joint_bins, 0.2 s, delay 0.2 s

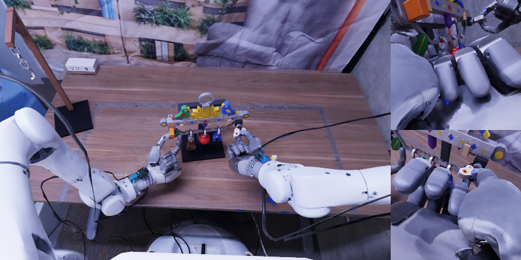R joints 36 -65 -125 -151 -163 63 3, 500 -107 213, 95 31 7, 8 -44 90, 8, tips -43 -157 234, -43 -172 235, -19 -135 143, 4 -133 146, 21 -137 140. L joints -34 32 165 -102 171 -10 -68, 506 110 174, 53 -42 74, 12 -83 -55, 21, tips -78 151 215, -80 184 217, -35 141 113, -14 141 110, 7 145 107. Camera 30 10 881, 58 4 -81, 6 -100 0

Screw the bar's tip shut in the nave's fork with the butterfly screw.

139 114 111 141 135 82 138 0 128 128 128 128 128 128 128 128 128 128 128 128 128 128 128 128 128 128 128 128 128 128 0 128 128 128 128 128 128 128 128 128 128 128 128 128 128 128
